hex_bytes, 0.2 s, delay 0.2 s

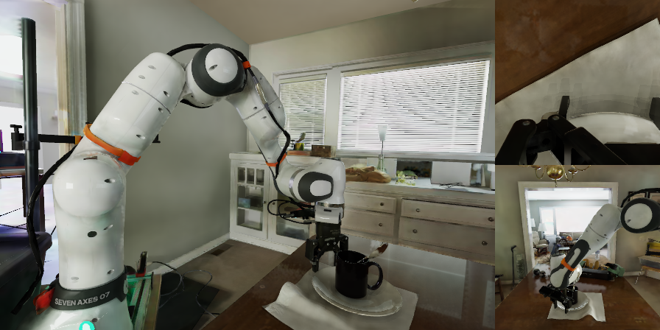R 253 385 728, -1 100 -1, 93 1 37, 81. Camera 410, 0 8 100, 100 -2 0

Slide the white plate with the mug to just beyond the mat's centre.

7F8800800800800800179
